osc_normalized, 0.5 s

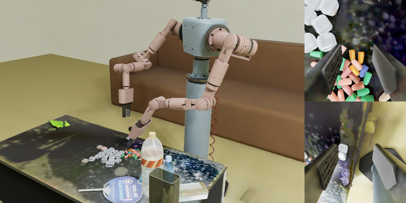R 455 -200 137, 9 22 -97, -68 -70 -22, 49. L 498 61 58, 33 -37 -87, -75 -66 -1, 40. Camera 939 1679 943, -32 -88 -34, -94 34 0

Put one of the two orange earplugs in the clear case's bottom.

[-0.006, -0.036, 0.023, 0.003, -0.011, 0.012, -0.22, -0.003, 0.001, -0.019, 0.000, 0.000, 0.000, 0.03]
